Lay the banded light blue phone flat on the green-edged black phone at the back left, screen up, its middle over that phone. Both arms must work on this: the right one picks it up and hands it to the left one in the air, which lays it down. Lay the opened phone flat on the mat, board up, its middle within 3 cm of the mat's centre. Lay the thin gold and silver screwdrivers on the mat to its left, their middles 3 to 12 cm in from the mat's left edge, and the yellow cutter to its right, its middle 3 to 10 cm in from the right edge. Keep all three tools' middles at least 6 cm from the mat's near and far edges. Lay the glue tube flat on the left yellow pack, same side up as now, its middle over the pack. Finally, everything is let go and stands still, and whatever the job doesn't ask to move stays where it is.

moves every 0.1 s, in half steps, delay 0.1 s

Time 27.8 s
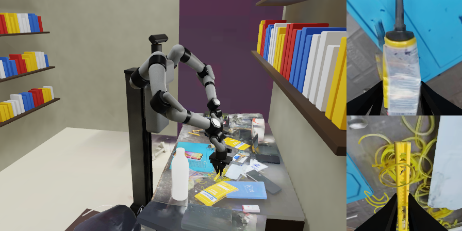C520 R558680529498600500585502448012e488581520 L568680609491600496431497572044e553576680

R500496500500500500490 L511490489496500495460
L506492498
L504494498
R499488498 L504482500
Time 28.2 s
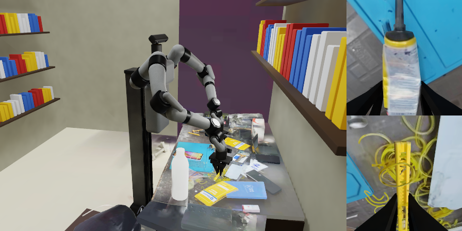C520 R558680528498600500585502448012e488580520 L569679608493600494431500572043e553576680

R497478499 L504472500
R499456503 L504452498500502500490
R495442498500496500490 L512440508502504499490
R488452498500484500490 L522448511502514499490
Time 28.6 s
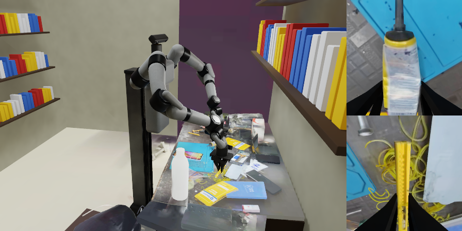C520 R560675530500600501586500449012e487578519 L569674606494600492432501574043e553574681

R477470503499476503490 L529464512502524499490
R471490509500468504490 L536480514502532499490
R472496511499464503490 L550488516504536498490
R475494508499462503490 L550490516504536498490
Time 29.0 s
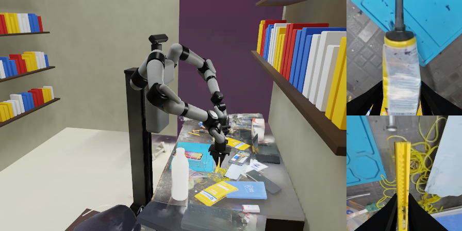C520 R557670532500600501594500465012e484572518 L573669607492599494448501585043e553568682

R476494510499462503490 L547490513502536499490
R476496510500462500490 L541488505500538500490
R474496511501462502490 L543490506501538497490
R471498509499462503490 L544490508503538497490
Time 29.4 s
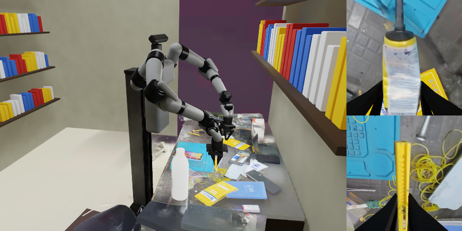C520 R554669535500600501600500493012e481568517 L582668610490599496473501596043e555567680

R475496508498462501490 L542490507502540499490
R475496512498462501490 L543488506502540499490
R474496511499462503490 L543488504501538497490
R474496511499462503490 L541490501499538498490
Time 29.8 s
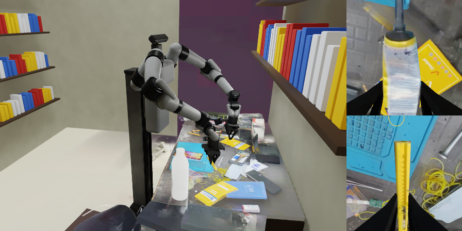C520 R550669538500600501598500521012e479565516 L589668612490600500501500600043e557569675

R476496510498462501490 L540490499499538498490
R474498511500462500490 L541490501499538498490
R475498512500462500490 L537492500500538500490
R476496510498462501490 L532496500498534501490
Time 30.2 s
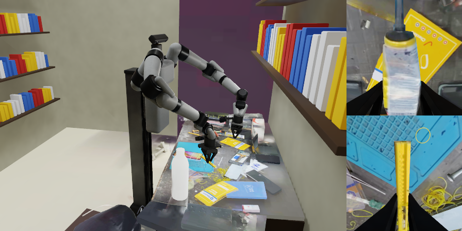C520 R546669541499600501588500547012e478563516 L598666613492600503529499596043e559571667

R477496512500462500490 L523504497499530503490
R477496514500462500490 L510514498501518502490
R477498512499462503490 L502520495501508502490
R475498512501462502490 L497524497
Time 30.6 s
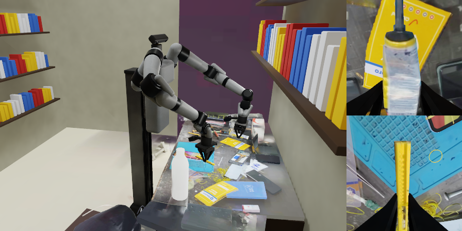C520 R542669544499600500572500569012e478561516 L603668613493600504545499589043e560574660

R479496513500462500490 L497524499
R477498514500462500490 L498522501
R478498515500460500490 L499518498
R478496520500460500490 L497512499
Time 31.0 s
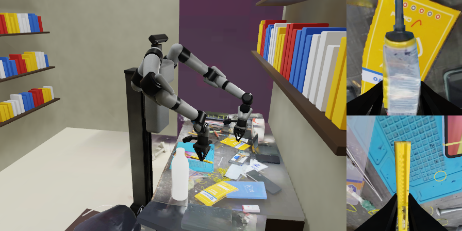C520 R538669545499600499551501586012e478560517 L603673613492600505546499589043e560578658

R479496524500460500490 L497508497
R482502520501464502490 L500506500
R482510518501466502490 L502506499
R486522514500478500490e504520500 L500504500
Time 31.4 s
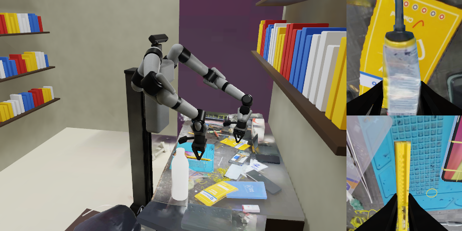C520 R534669549500600499526501597012e479560517 L603675613492600505546500589043e560579657

R490528506501490502490e504524498 L497504499
R488530507
R497520503501496502490 L502500499
R502514504
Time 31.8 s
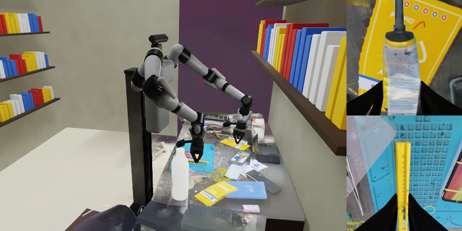C520 R532674550498600499518501598012e480564517 L603676613492600505546500589043e560580656

R502512504 L500498500
R499514503
R501514502 L500498500
R501510502
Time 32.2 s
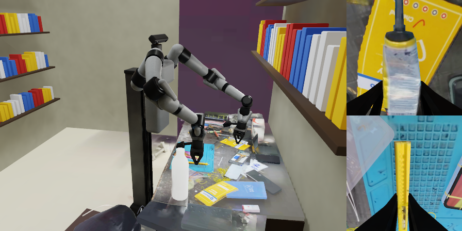C520 R531677550498600499517501599012e481566517 L603676613492600505546500589043e560580656

R501506502
R501506502
R503504501
hold
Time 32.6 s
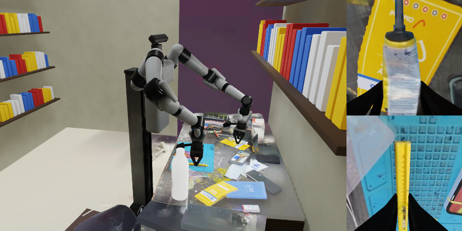C520 R531679550498600499517501599012e482567518 L603676613492600504546500589043e560580656

hold
hold
hold
R503498501499500498514 L500498500500500500521
R500498500499500498513 L500498500500500500521
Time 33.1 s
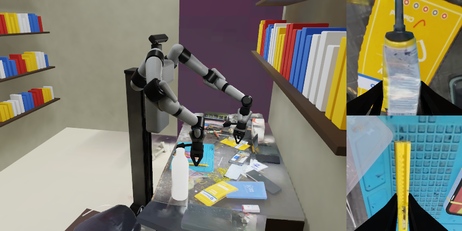C520 R532679550498600499517501599012e482567518 L603676613492600504546500589044e560580656

R498498501500500500511 L500498500500500500518
R496498502
R496498502
hold
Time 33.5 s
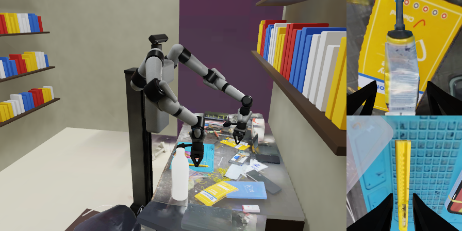C520 R532679550499600499517501599023e482567518 L603676613492600504546500589062e560580656

R496498500
R498488501 L500488500
R501478502 L500478500
R501458502501502502500 L501454502
R502442495500502504500 L507432506
R507446508501504513500 L496430517
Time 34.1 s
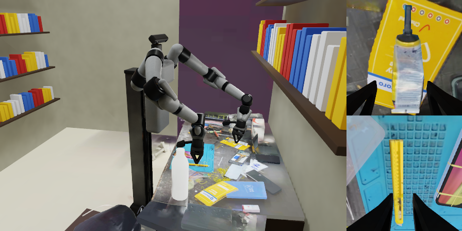C520 R532675553498600501517499599023e482565518 L601672612490599503546502589062e560578659

R513458521501508519500 L479440528500502494500
R521474530503508523500 L461468542500500494500
R521482537505506522500 L455484553501498493500
R520488533505504522500 L454490551
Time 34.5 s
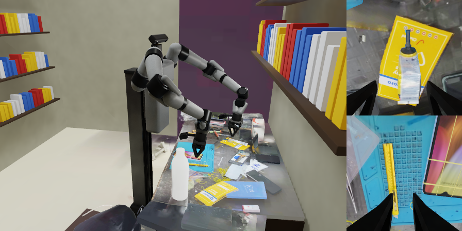C520 R532668556483598504523500597023e486563519 L593664615492600502549502587062e559569670

R518488534505504522500 L452490546
R520488533504506520500 L451490544500498494500
R519486535506506519500 L447492544
R515490520505502511500 L472492531
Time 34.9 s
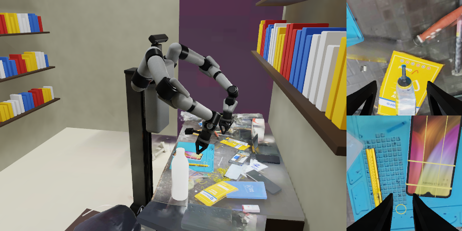C520 R534667563467594509528501596023e495567523 L581664623493600502549501587062e554563682

R515490520505502511500 L475490530500500496500
R512490523505506517500 L458492535
R517490530505506517500 L443492541498500496500
R512492523504502509500 L467496531
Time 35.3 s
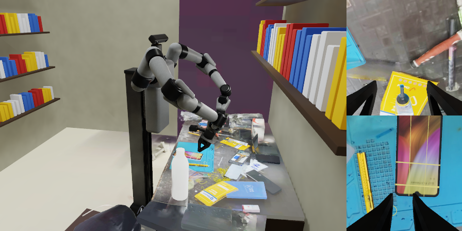C520 R537665567458590513532501595023e500569526 L572664630495600502550501587062e550560689

R506494515502500506500 L470494527498498496500
R504494509503502507500 L457494533
R506496509501502508500 L439494540498500496500
R506496509 L466496529
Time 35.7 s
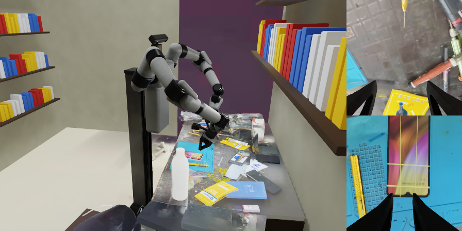C520 R538665570453587515533501594023e504571528 L563664636496600502550501586062e545556695

R505494507 L469492525
R503496501 L458492530498500494500
R502496499 L440494539
R502496499 L464496528
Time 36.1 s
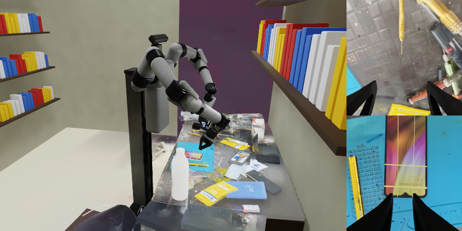C520 R538665571452586515533502594023e504571529 L553664642498600501552500586062e539552700

R502496499 L475494519
R502496499 L473494518497500497500
R503496501 L467494520
L475494519
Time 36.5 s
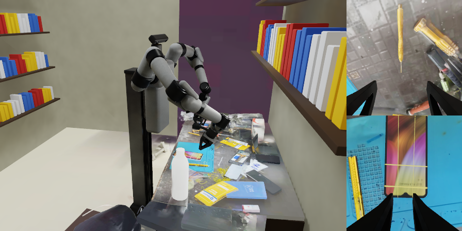C520 R538665571452586515533502594023e505571529 L546664647498600501552500585062e534550703

L483494511
L482496509
L488494507498498496500
L489494505
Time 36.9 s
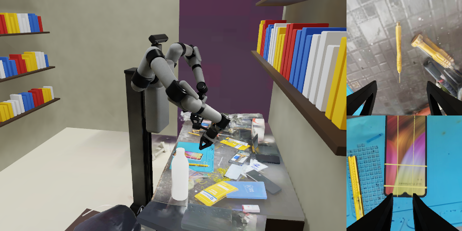C520 R538665571452586515533502594023e505571529 L542664650499600501552500585062e531548705

L487494505
L490494506
L489494505
L496496502
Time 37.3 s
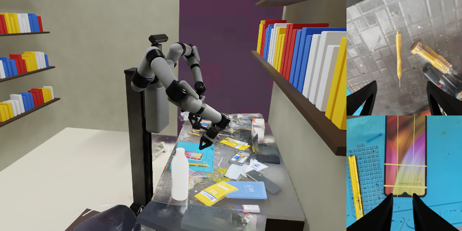C520 R538665571452586515533502594023e505571529 L540664652499600501552500585062e530547706

L499496498
L501494497
L501494497
L501496497
hold
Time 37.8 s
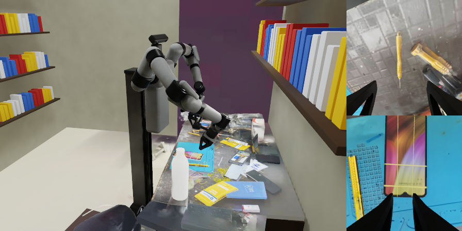C520 R538665571452586515533502594023e505571529 L539664652500600500552500585062e529547706

L500496500
L500496500
hold
hold
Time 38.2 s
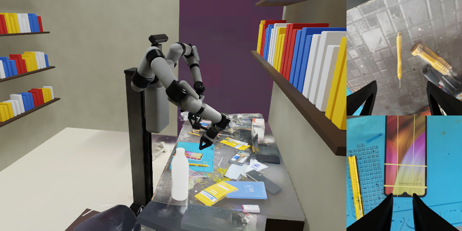C520 R538665571452586515533502594023e505571529 L539664652500600500552500586062e529546706

hold
R498500501502500499540 L499504498500500500466
R496504502500500500540 L500512496500500500466
R491514504500502500540 L502528495500500500480
R486522508500502500533 L504542494
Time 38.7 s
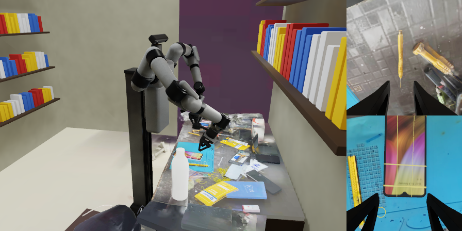C520 R538665571452586516533501594063e505572529 L539665651500600500551500586027e530548706

R482528509500502500521 L502544495
R482528509500500500508 L500540494
R481528508 L502532495
R481528508 L501526497
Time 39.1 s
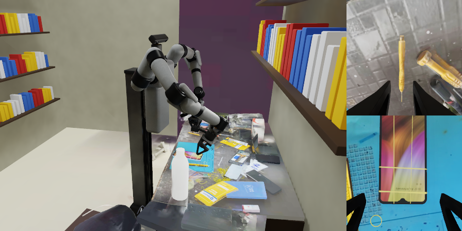C520 R537670573453587516534501594090e504574529 L539674651499600500551500586027e534553704

R486518508 L499514498
R486516508 L502510499
R488516507 L504512498
R485518506 L504512498
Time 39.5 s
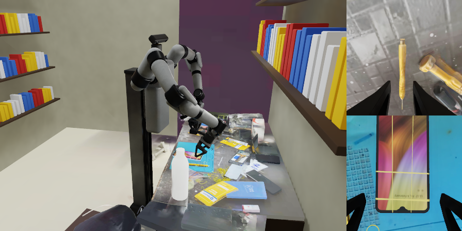C520 R535673573453587516534501594090e503576529 L539677651499600500551500586027e536556703

R487512505 L501508497
R489510505 L501506497
R489512505 L502508499
R487514505 L504510498
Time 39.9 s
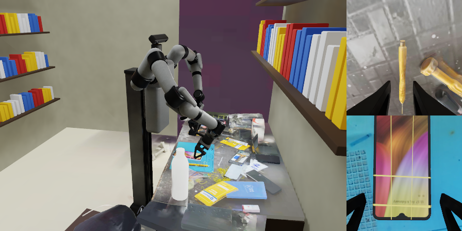C520 R534675574453587516534501594090e503578529 L539678650499600500551500586027e536557703

R489512505 L504508498
R491510504 L504506498
R493506503
R494504500
